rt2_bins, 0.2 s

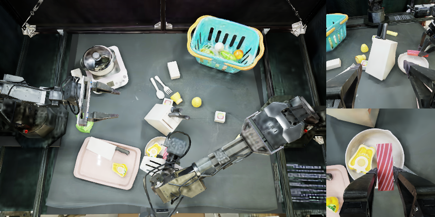R -148 -8 64, 50 -4 -87, -34 -93 -15, 23. L 9 149 189, -2 -97 -22, -100 3 -5, 68. Camera -261 -1 903, 33 0 -94, 0 -100 0

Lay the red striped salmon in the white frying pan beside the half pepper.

0 132 127 123 129 127 124 255 128 128 128 128 128 128 0
